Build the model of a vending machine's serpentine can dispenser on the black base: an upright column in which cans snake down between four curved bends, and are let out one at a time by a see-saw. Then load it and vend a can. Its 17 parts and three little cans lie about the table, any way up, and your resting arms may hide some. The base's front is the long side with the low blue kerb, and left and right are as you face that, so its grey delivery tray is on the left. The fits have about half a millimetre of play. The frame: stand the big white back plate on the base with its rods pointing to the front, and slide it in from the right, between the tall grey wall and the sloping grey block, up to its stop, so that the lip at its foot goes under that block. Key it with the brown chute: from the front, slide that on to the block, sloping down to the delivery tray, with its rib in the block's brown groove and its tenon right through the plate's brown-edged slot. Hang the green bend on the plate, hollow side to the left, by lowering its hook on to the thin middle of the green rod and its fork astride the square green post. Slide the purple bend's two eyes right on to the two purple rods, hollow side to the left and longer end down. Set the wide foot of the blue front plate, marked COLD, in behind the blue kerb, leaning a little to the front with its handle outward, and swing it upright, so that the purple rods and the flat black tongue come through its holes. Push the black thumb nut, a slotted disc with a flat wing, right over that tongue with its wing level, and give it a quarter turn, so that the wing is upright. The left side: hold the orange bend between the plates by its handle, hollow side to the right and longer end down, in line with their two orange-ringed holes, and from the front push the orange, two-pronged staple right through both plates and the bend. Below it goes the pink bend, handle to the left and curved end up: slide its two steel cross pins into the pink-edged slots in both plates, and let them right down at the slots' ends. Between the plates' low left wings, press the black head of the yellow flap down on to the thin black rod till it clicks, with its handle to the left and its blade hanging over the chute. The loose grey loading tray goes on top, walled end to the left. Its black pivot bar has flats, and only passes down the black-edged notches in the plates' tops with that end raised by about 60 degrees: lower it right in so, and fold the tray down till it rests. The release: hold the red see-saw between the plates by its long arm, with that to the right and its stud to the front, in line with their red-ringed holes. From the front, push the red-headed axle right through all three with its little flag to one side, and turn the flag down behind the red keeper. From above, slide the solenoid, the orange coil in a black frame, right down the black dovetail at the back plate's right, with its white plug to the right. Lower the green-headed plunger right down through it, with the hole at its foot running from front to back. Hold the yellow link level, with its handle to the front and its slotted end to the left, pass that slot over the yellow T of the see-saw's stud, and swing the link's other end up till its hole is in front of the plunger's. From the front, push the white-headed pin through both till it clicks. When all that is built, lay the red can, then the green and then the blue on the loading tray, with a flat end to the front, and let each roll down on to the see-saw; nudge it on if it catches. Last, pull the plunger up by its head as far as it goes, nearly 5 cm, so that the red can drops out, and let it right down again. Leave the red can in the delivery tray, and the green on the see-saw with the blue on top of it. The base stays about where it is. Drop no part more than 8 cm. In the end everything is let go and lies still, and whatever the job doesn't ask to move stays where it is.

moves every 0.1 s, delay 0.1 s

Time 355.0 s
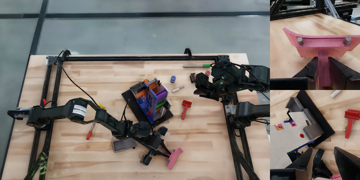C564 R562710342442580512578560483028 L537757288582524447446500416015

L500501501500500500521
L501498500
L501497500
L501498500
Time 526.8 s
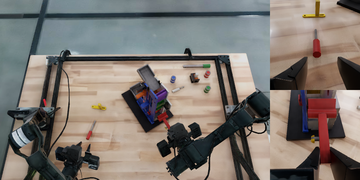C564 R537737315467570564588499547012 L442750305525551583596497473039

L500501503
hold
hold
hold
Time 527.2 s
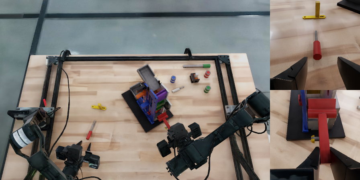C564 R537737315467570564588499547012 L442750306525549583596498473039

hold
L501503505
L501506508
L501507509
L501506508500500501500
L501506507
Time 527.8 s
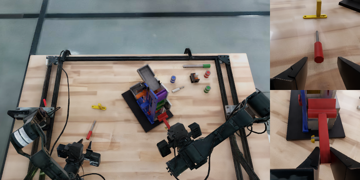C564 R537737315467570564588499547012 L442752309524549584596498473039

L501505506
L501504506
L501503506
L501503506
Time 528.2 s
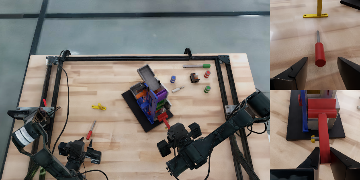C564 R537737315467570564588499547012 L443754311524549584596498473039

L501503504
L501503504
L501503504500500501500
L500503505
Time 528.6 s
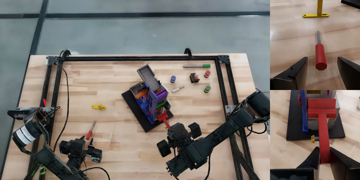C564 R537737315467570564588499547012 L443755313524550583596498473039

L500502504
L500503504
L500503504
L500503504
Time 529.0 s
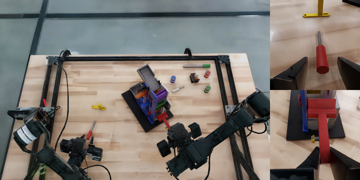C564 R537737315467570564588499547012 L443756315524550583596499473039

L501503504
L501503504
L500502503
L500501502500501501462
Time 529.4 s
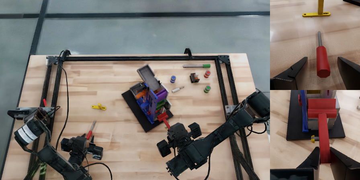C564 R537737315467570564588499547012 L443758316524550583596499473039

L500500501500501501462
L500500500500500500475
L500500500500500500488
L500500500500500500488
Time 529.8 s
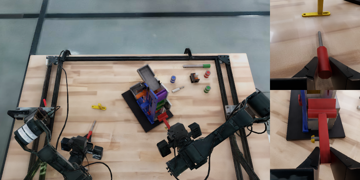C564 R537737315467570564588499547012 L443758316524550583596500473013

L500500500500500500488
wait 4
R498499501
R497498502500499501490
R497499502
R498499502
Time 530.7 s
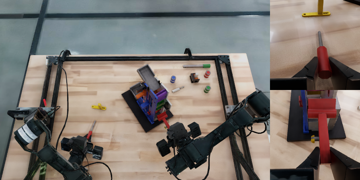C564 R536736315467570563588500547012 L443758316524550583596500473014

R497499503500499501490
R498499502
R498499502
R497499503
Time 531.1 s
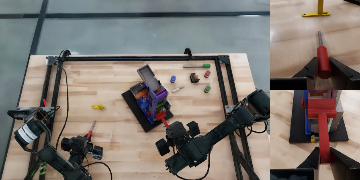C564 R535736316465570563588501548012 L443758316524550583596500473014

R497500503
R498500503
R499500504
R500500505
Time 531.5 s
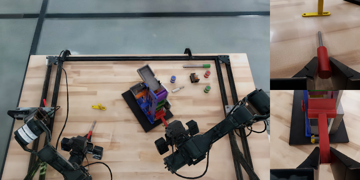C564 R534736317465570563588501548012 L443758316524550583596500473014

R499500504
R498500503
R498500502
R498500502
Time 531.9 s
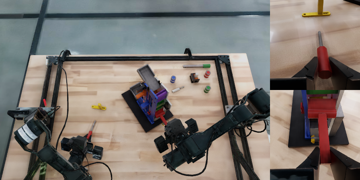C564 R534736319465570563588501548012 L443758316524550583596500473014

R498500503500499500490
R499500503500497500490
R500500504500497500490
R500500505500497500490
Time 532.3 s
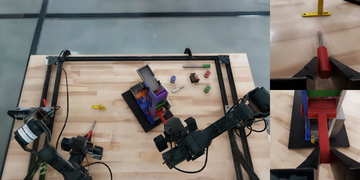C564 R533736320464570562587501550012 L443758316524550583596500473014

R499500503
R499500503
R498501504502500500490
R497501505
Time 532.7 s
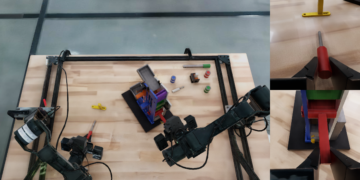C564 R533736322462570561586501551012 L443758316524550583596500473014

R499501503
R499501503501499501490
R498501504
R497501504502500501490
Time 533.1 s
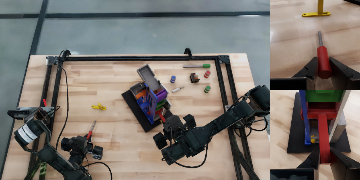C564 R532737323462568562586501552012 L443758316524550583596500473014

R499500502
R499500503
R498501503501500501490
R497501505
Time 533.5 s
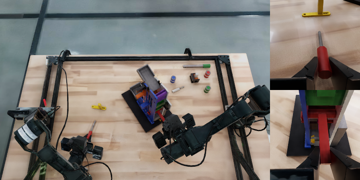C564 R531737324461567563586501551012 L443758316524550583596500473014

R498500503
R499501502502500501490
R499503501503500501490
R499504503504500502490
